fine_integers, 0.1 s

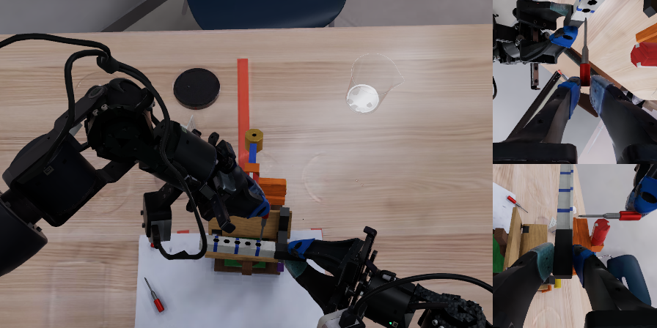R 228 -56 186, 49 84 -22, 59 -14 80, 15. L 275 -20 246, -25 -69 -68, 81 23 -53, 8. Camera 125 2 814, 33 -1 -94, -3 -100 0
22832,-5579,18577,-13022,-20291,-19315,1470,27533,-1997,24648,14333,23332,-11706,805

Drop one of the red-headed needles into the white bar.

22847,-5585,18590,-13014,-20302,-19328,0,26745,-1796,23578,14403,23316,-11965,0
